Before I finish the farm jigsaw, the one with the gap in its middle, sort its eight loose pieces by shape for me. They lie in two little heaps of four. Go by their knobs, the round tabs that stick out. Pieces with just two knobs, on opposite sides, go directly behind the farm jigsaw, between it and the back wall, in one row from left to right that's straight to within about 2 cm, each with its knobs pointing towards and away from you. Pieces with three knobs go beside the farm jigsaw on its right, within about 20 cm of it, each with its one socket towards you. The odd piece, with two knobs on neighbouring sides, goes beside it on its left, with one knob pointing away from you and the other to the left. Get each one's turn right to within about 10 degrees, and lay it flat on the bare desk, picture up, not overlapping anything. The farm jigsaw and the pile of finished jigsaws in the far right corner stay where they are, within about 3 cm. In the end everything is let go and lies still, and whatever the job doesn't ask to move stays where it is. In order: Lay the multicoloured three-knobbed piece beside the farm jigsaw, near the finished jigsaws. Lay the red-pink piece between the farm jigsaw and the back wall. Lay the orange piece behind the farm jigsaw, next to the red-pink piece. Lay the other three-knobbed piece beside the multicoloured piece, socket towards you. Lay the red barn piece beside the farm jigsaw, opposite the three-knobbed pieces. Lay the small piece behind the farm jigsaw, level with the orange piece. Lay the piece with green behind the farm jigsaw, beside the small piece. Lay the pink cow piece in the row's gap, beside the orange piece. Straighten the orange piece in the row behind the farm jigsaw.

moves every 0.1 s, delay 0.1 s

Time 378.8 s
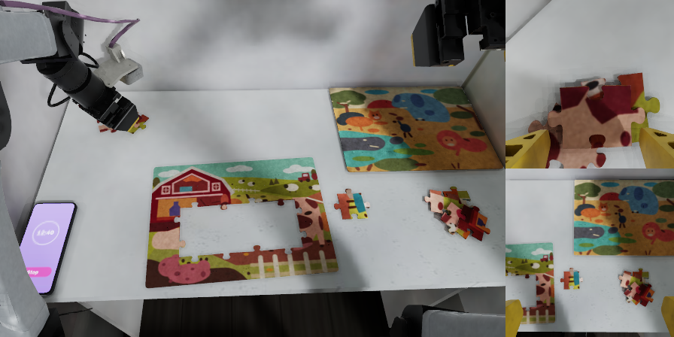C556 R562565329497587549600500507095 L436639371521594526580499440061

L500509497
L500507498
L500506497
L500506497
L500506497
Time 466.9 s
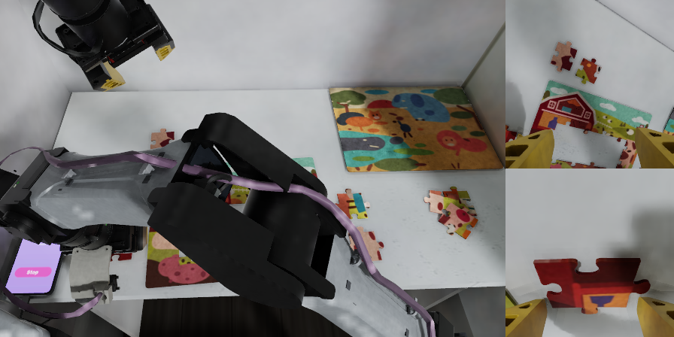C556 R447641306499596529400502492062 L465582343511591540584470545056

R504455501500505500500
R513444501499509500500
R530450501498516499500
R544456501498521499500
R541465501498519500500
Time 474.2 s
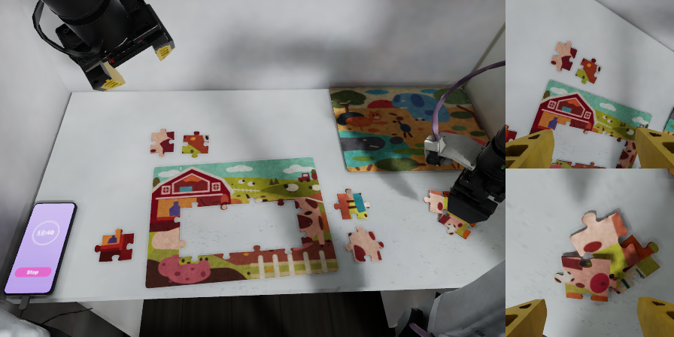C556 R593630318502600498565500576062 L465582343511591540584470545056

R497500498
hold
hold
hold
hold
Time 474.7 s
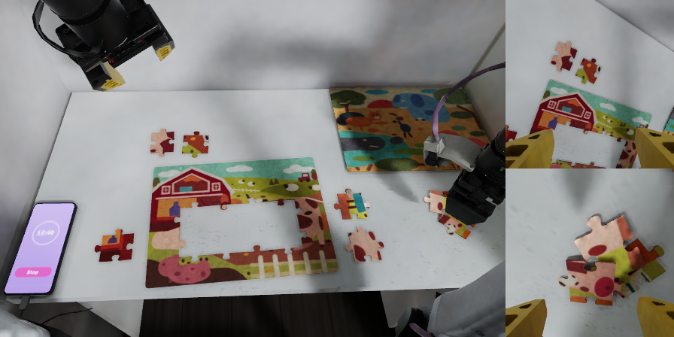C556 R592631318500600498566502575062 L465582343511591540584470545056

hold
hold
hold
hold
R500498500
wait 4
R500502501503501497495
R499505501506502495495
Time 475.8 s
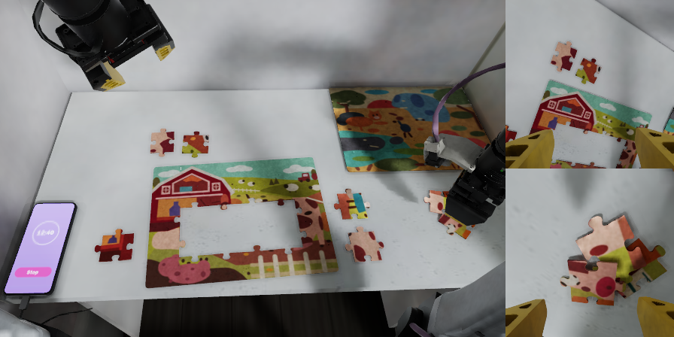C556 R592631317500600499566501575060 L465582343511591540584470545056

R499507503509502492500
R502504506508502493500
R504504510506502494500
R505504511504502495500
R504505508502501496500
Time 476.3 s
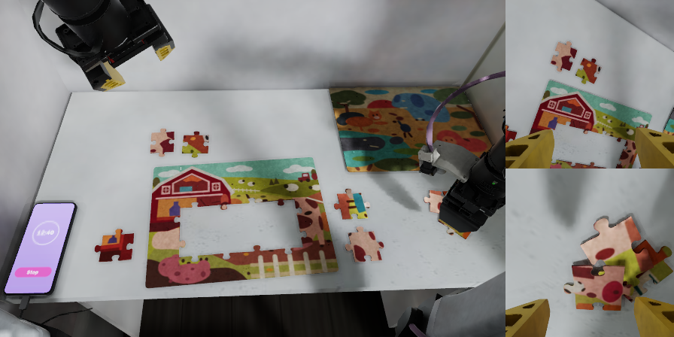C556 R591633317504600506567493574057 L465582343511591540584470545056

R503504505500501497500
R503503504
R503502503
R503502503
R503502502
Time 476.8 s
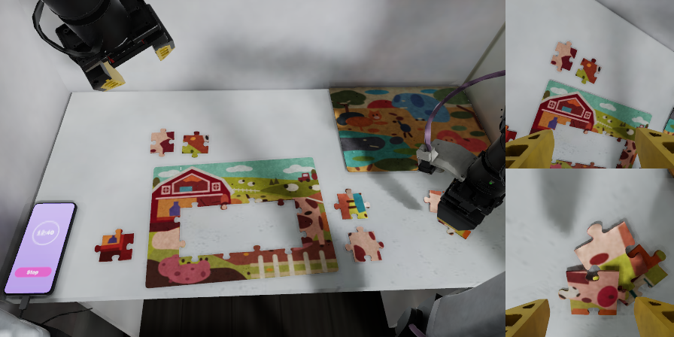C556 R591633317505600507567491573057 L465582343511591540584470545056

R503502502
R503502503
R503502502
R503502502
R503502502
R503502502
R503502502
R503502502
R502502502
R502502502
R501501502
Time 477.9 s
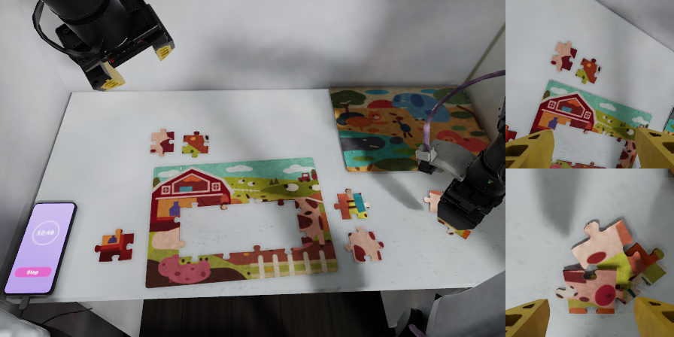C556 R591634318507600506568491573057 L465582343511591540584470545056

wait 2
R501500502
R501505502
R501510503
R500514503
R499516501
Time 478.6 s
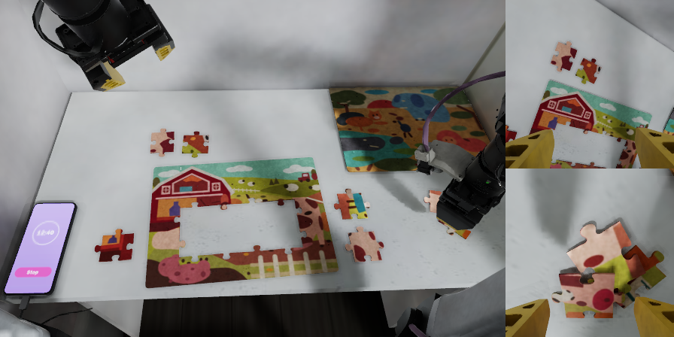C556 R592635319508600506568490573057 L465582343511591540584470545056

R498514499
R499512499
R499510499
R499509498
R499509497
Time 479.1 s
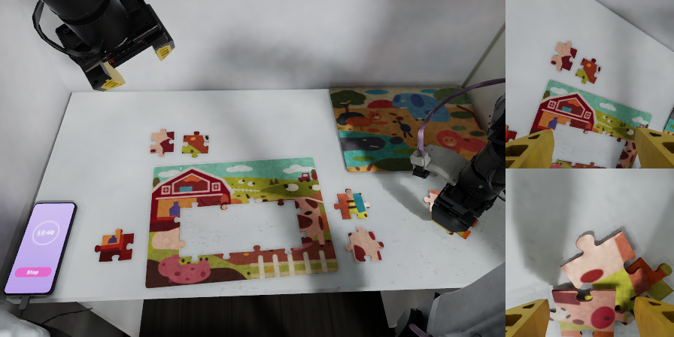C556 R592639319508599507568490573057 L465582343511591540584470545056

R499509497
R498509497
R498508496
R498507496
R498505496
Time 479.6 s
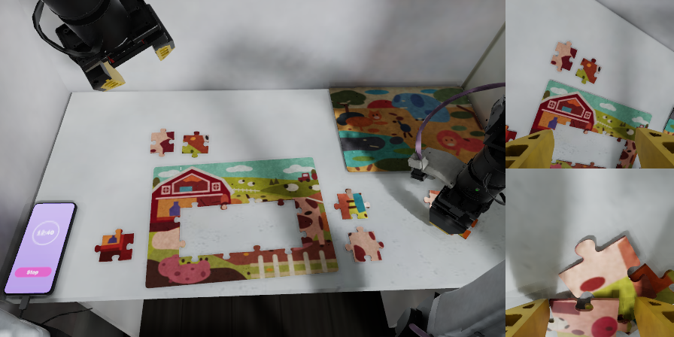C556 R592641319508599507568489573057 L465582343511591540584470545056

R498505496
R498504496
R498504496
R498504495
R498504495
R498504495
R498504495
R498504495
R498504496
R497504496
R497504496
R498504496
R498504496
R498502496499500501495
R498501496499500501495
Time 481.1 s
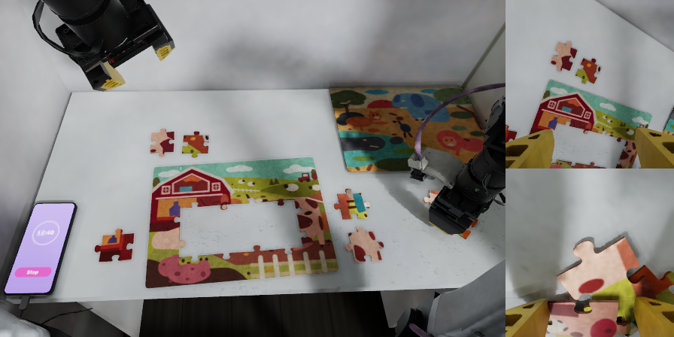C556 R592641319508599507568489573056 L465582343511591540584470545056

R498501496499500501491
R499501497499500500491
R499500498500500500491
R500500499500500500491
R500500500500500500491
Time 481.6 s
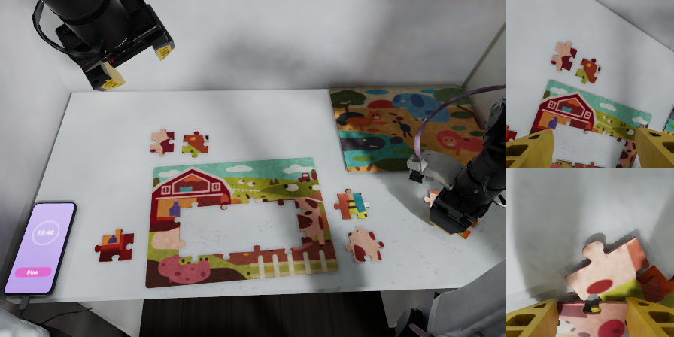C556 R591642319507600506568491573044 L465582343511591540584470545056

R500500500500500500492
R500500500501500500495
R501487500500500500506
R500473500
R494452504500496500500
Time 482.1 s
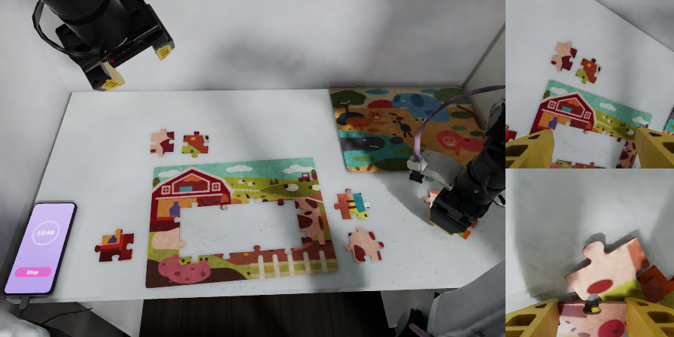C556 R591641318506600505568492573044 L465582343511591540584470545056

R490433509501492499500
R478441516501489499500
R467460515499487501500
R459480512495486502500
R471488505495492502500
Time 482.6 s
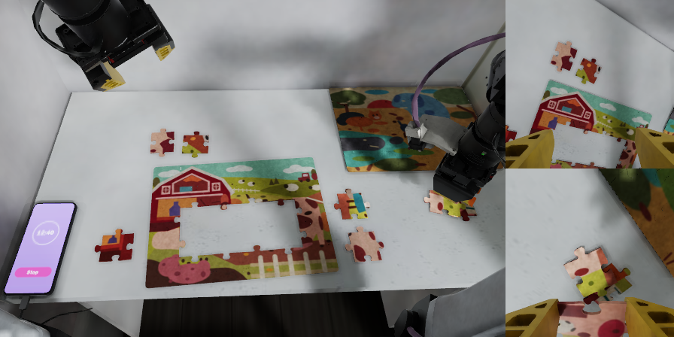C556 R582625326507599508556490582044 L465582343511591540584470545056

R473490511497493501500
R472492515498492501500
R466493521498490501500
R473493518499492501500
R473493518499493501500
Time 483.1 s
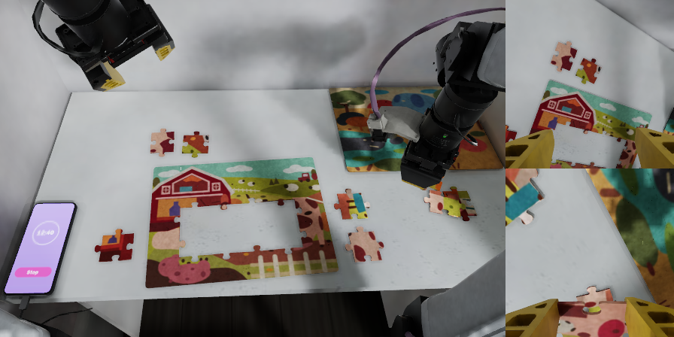C556 R571624331505600505545494589044 L465582343511591540584470545056

R471493518499493501500
R465493523499491501500
R472493518500492501500
R473493517499492501500
R471492518499492501500
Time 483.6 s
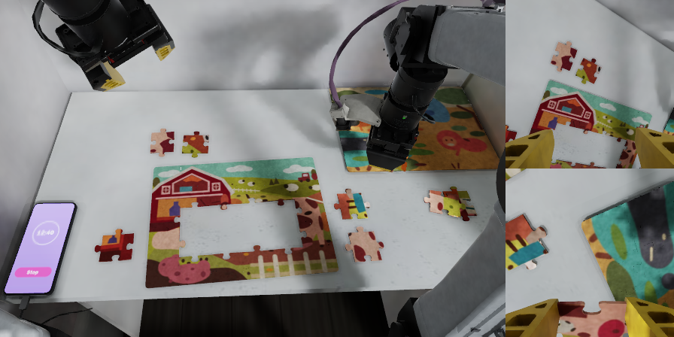C556 R559624339504600504532495594044 L465582343511591540584470545056

R464493523499490501500
R470493517499492501500
R471493515498492501500
R470493516497491501500
R465494521498489501500
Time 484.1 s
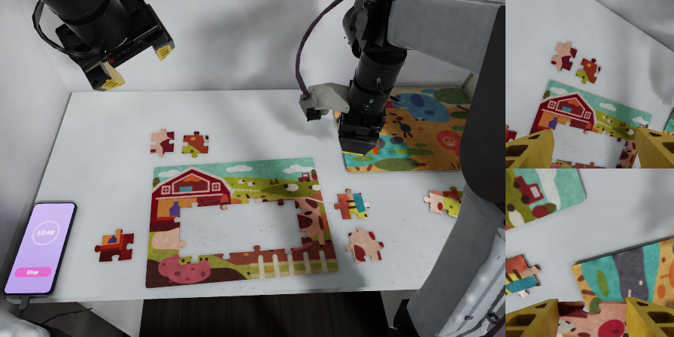C556 R547624348503600503520496598044 L465582343511591540584470545056

R471494515498491501500
R471495513497491501500
R470494514497490501500
R464494520497488501500
R470495513497489501500
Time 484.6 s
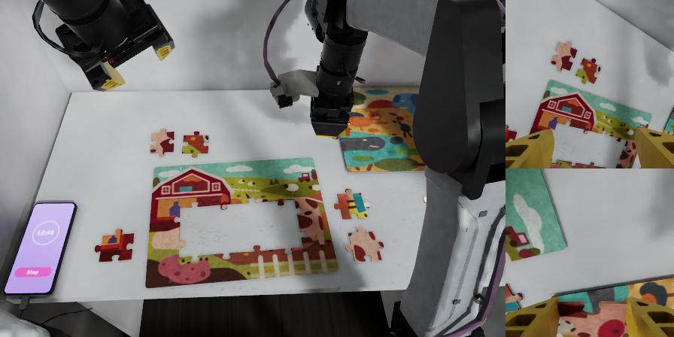C556 R534624357503600503508497600044 L465582343511591540584470545056

R473505509497488500500
R476515507496487500500
R475521510496486500500
R482516509497489501500
R487514505498491501500
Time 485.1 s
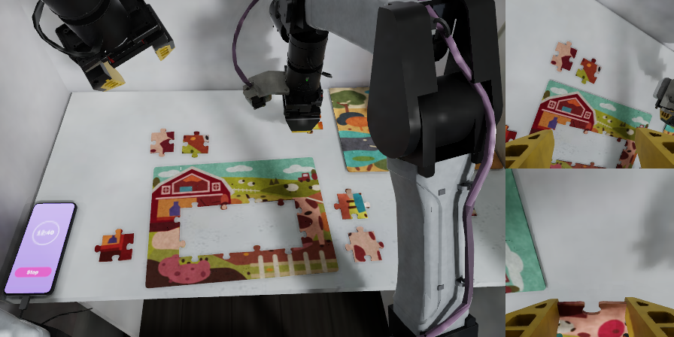C556 R525630361504600500495500600044 L465582343511591540584470545056

R493511504500493502500
R494512505501494502500
R496515504500494502500
R497514501499495501500
R498513500499496501500
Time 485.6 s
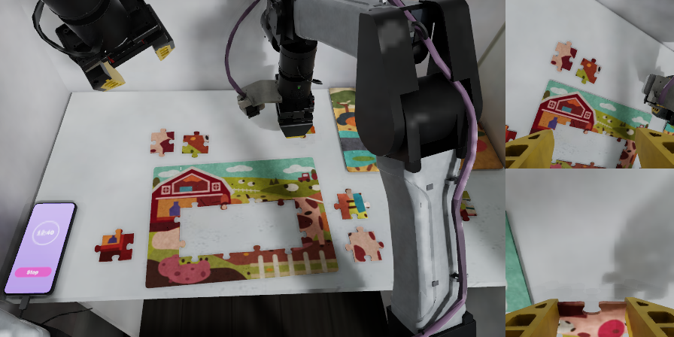C556 R523636362504600500489501599044 L465582343511591540584470545056

R498511500499497502500
R498510500
R497510500
R497510499
R497510499
